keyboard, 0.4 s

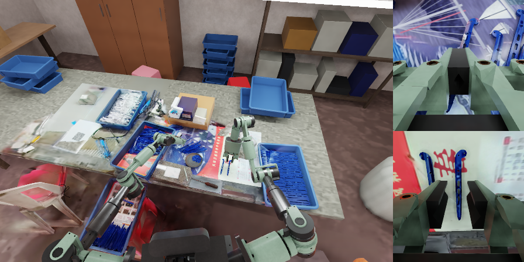R 192 1122 713, -3 100 -9, 96 0 -27, 21. L -125 1160 913, 41 76 51, 78 0 -63, 0. Camera 1181, -2 76 66, 100 3 0

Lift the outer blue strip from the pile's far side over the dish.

L> d2 r5 s3 l1 z25
